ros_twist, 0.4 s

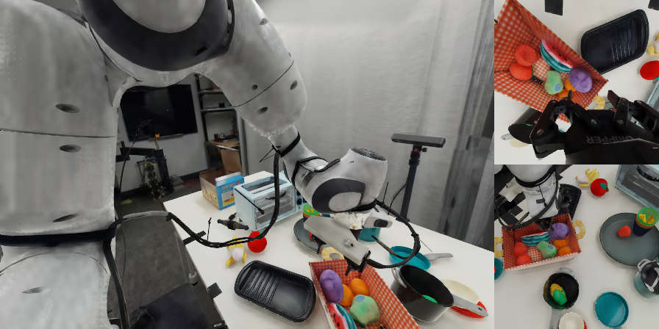R 531 -35 139, 0 19 -98, -8 98 19, 82. Camera 110 -280 590, 52 80 -29, 82 -56 -9

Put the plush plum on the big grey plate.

twist: {linear: {x: -0.017, y: -0.016, z: -0.020}, angular: {x: 0.01, y: 0.02, z: -0.01}}
gripper: {position: 0.082}
